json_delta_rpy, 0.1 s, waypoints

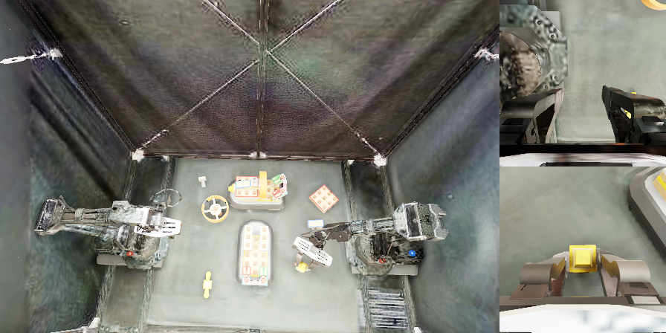R -76 -183 61, -44 26 -86, 51 86 0, 30. L -2 334 200, 0 -1 -100, 0 -100 1, 45. Camera -219 19 1228, 44 2 -90, 3 -100 0

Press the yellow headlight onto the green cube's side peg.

{"right": {"position": {"x": 0.4, "y": -3.9, "z": -4.8}, "rotation": {"roll": -0.7, "pitch": -0.1, "yaw": 0.3}, "grip": 0.00}, "left": {"position": {"x": 0.8, "y": -0.4, "z": 0.7}, "rotation": {"roll": 0.1, "pitch": 0.4, "yaw": -0.3}}}
